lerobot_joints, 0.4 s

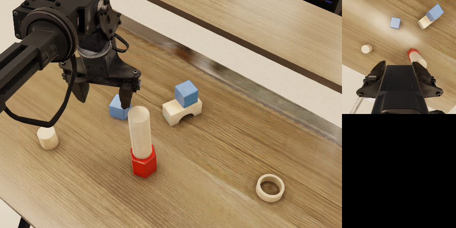R joints 23 -4 17 4 68 -8, 273 126 163, 10 8 -99, 48 -88 -2, 49. Camera 33 -175 585, 49 39 -78, 62 -79 0
{"j1.pos": 23.1, "j2.pos": -4.4, "j3.pos": 17.4, "j4.pos": 4.2, "j5.pos": 68.5, "j6.pos": -8.0, "grip.pos": 97}

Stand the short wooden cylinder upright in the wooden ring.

{"j1.pos": 41.7, "j2.pos": 5.2, "j3.pos": 20.6, "j4.pos": 2.1, "j5.pos": 56.2, "j6.pos": -1.2, "grip.pos": 100}
